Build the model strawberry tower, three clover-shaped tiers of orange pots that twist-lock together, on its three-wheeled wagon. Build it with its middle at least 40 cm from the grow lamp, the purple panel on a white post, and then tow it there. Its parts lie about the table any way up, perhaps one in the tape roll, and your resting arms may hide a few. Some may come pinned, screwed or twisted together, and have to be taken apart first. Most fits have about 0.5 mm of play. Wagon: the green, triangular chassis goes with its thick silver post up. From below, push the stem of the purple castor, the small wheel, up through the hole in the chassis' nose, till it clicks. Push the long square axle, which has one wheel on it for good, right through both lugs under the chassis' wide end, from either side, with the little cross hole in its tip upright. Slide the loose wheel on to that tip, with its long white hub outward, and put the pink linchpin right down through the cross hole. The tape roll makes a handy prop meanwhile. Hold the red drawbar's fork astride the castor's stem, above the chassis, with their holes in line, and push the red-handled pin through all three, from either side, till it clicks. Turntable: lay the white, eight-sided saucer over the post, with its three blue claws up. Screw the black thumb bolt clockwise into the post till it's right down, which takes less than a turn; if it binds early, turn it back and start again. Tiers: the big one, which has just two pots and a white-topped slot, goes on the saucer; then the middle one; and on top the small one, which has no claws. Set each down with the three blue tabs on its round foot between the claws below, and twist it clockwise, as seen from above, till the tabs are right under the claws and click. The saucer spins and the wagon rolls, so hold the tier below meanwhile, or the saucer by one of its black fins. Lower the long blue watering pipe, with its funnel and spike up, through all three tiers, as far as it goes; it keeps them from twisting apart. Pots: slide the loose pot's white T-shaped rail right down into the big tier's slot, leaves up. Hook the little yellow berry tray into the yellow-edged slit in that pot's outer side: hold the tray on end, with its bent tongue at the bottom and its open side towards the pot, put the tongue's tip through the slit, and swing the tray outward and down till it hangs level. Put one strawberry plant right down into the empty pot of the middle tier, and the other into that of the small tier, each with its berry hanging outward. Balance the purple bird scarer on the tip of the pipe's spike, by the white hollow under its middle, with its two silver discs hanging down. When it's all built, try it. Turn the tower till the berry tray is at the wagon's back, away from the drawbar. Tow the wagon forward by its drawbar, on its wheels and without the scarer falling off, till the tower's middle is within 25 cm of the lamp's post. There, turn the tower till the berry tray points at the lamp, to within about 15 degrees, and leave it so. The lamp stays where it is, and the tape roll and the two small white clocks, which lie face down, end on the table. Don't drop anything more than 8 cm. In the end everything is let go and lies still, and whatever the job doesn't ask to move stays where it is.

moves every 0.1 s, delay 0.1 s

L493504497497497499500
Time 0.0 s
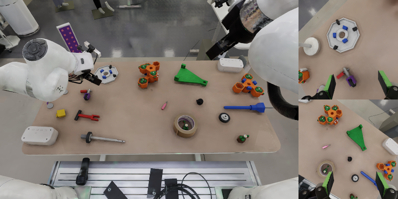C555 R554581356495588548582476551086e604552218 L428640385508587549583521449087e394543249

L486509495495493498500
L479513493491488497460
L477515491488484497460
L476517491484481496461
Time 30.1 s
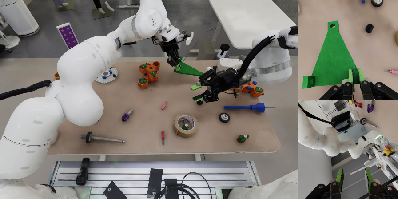C555 R539624344407514468528587459048e605545270 L534642399544584469479476405013e436598323

L487475485479477508490
L488476485479478509490
L489477484479478509490e489484499
L488478485478477510490e487482499
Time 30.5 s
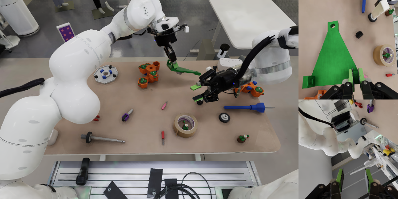C555 R539624344407514468528587459048e605545270 L529632393544579459516448416013e432595323

L487479485478477510490
L487480484478478511490
L489483485478478511490
L488487485477478511490
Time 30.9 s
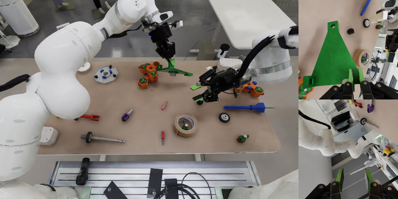C555 R539624344407514468528587459048e605545270 L523624387547573450550432447013e427587323

L487487486477477511490
L486490486476478512490
L487492486476478513490
L488496486475479513490
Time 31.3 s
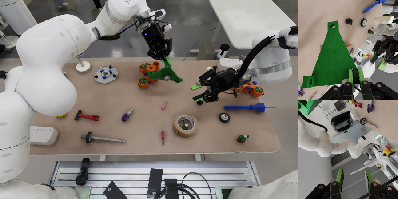C555 R539624344407514468528587459048e605545270 L518619382551564443574433492013e421579320

L487499487475478513490
L487500489475479513490
L487503489475479513490
L488507489474480513490
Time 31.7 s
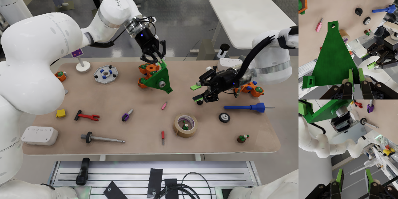C555 R539624344407514468528587459048e605545270 L513620378557554438582456537013e416572317

L487509489474480513490
L488511490473481513490
L488512492473482513490
L488515492473483513490
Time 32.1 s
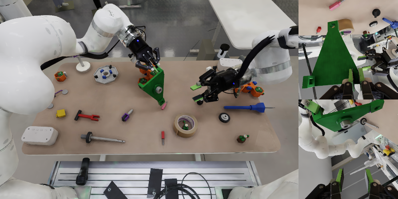C555 R539624344407514468528587459048e605545270 L508624374564542436573494568013e412568314

L487517493473483513490
L488518493472483512490
L488519494472484511490
L488520496473485511490
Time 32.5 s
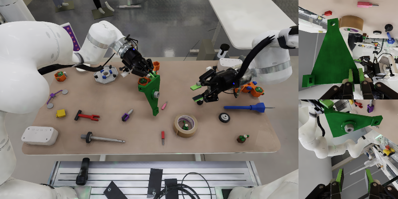C555 R539624344407514468528587459048e605545270 L503633371571530437553536577013e409567314

L489519497474486510490
L490515497477489508490
L491514497480491506490
L493510499485493505490
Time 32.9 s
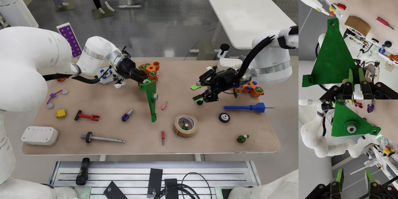C555 R539624344407514468528587459048e605545270 L499640370577521440534567567013e407567314

L494507500487494504490
L497503500493497502490
hold
hold
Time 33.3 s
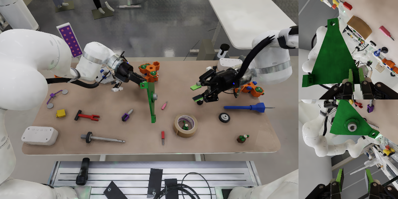C555 R539624344407514468528587459048e605545270 L497643370579518442528574561013e407568315

L499498500
L499499500
hold
hold
hold
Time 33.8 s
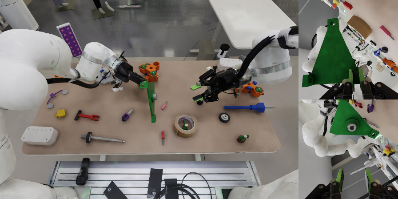C555 R539624344407514468528587459048e605545269 L497643370579517442528575560013e407568315

R491504504497504499500
R482508507494507497500
R470512509489514495500
R465512511484519494500
R465512510483521493500
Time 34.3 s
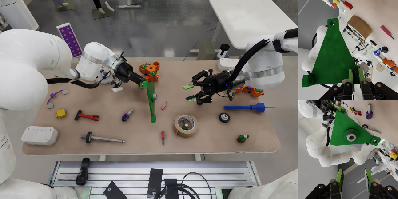C555 R529629349403516483523577441048e605545266 L497642370580517442528575560013e407568315

R465512509484520493500
R468510508487517494500
R470509505489514495500
R476506504494508497500
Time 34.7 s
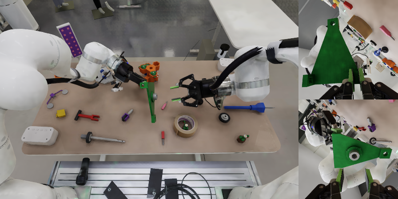C555 R516633352403523503512561422048e606544260 L497642370580517442528575560013e407568315

R478505503498504499500
R489503502
R496503502
R500499502
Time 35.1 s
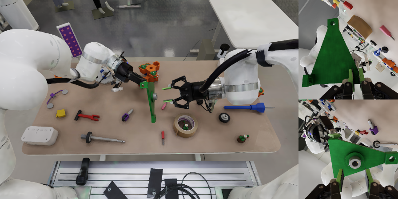C555 R511635352403524506510559420048e604544260 L497642370580517442528575560013e407568315

hold
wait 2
R495504500501502500500
R490508500503505501500
R486510499503505501500
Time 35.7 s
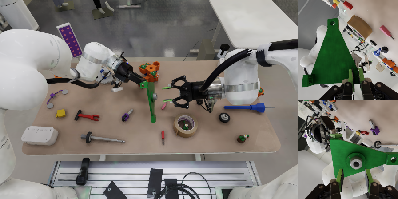C555 R509635353403523509507561421048e604544261 L497642370580517442528575560013e407568315

R487507500
R490504503
R493503502
R493504501
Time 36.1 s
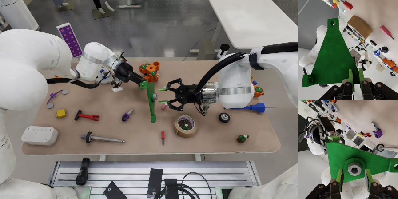C555 R505637352403523511505562422048e602544262 L497642370580517442528575560013e407568315

R493502501
R492502502
R491503501
R495502502
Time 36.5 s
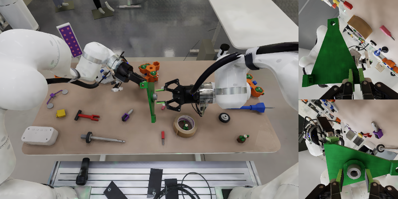C555 R503638353403523511505562422048e600544263 L497642370580517442528575560013e407568315

R498502501
hold
hold
hold
R500501501501501500460
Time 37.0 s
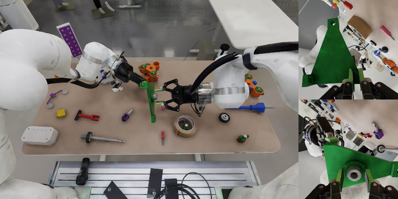C555 R502638353403523511505562422048e600544264 L497642370580517442528575560013e407568315

R499501501501501500460
R499501500500500500460
R499500499500500500466
R499500500500500500469
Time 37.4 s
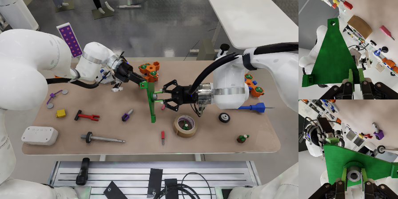C555 R502638353403523512505562422030e600544264 L497642370580517442528575560013e407568315

R500500500500500500469
R500500500500500500469
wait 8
L500500500500500500514
L500500500500500500513
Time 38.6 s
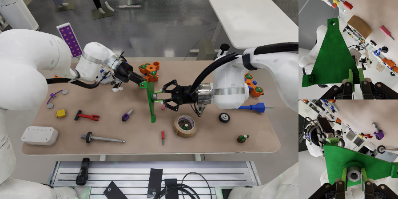C555 R502638353403523512505562422030e600544264 L497642370580517442528575560013e407567315

L500500500500500500513
L500500500500500500512
R499497500 L498502501
R500497500 L497503501
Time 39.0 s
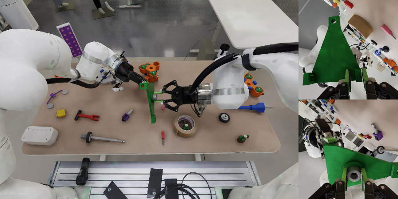C555 R502639353403523512505562422030e599544264 L498642370580517442528575560027e407567315

R500498500 L499502500
hold
hold
hold
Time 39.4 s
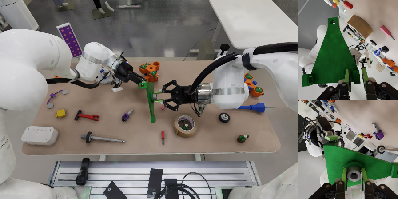C555 R502638353403523512505562422030e599544264 L497642370580517442528575560027e407568315

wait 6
L493498505
L488497508
L486497509
L490498506
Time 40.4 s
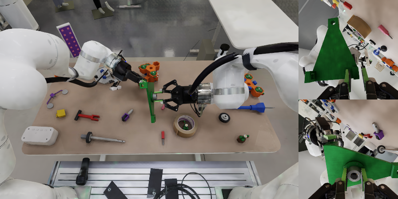C555 R502638353403523512505562422030e600544264 L493642373580517442528574561027e406568316

L494499504
L494498504
L493498504
L493498504
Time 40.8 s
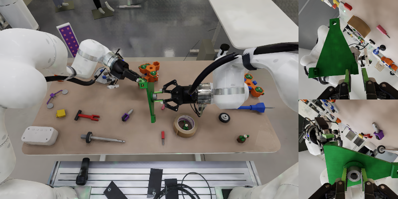C555 R502638353403523512505562422030e600544264 L491641375580517442528574561027e405569316

L493498504
L494498504
L497499502
hold
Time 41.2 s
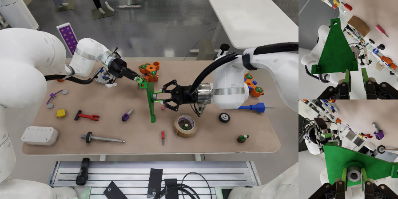C555 R502638353403523512505562422030e600544264 L489641376580517442528574561027e404569317

hold
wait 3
R512499503500502500490 L496502494505505499500
R523497506500503500490 L492504488510510498500
R540495509500507500490 L488507482516517498519
